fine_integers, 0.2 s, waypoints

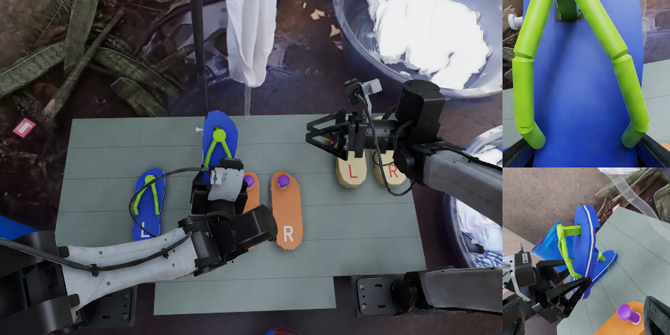R 311 -139 316, 15 98 -16, 63 -21 -75, 78. L 259 54 236, 91 8 -42, -1 -97 -22, 60. Camera 55 3 883, 31 -3 -95, -3 -100 2
31071,-13941,31568,-17017,-4907,-6278,7784,25935,5393,23598,-24939,1973,-15813,5966

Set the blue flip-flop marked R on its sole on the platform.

32213,-16499,32929,-17292,-5067,-7300,7800,27396,7863,21883,-23919,2652,-15010,1899
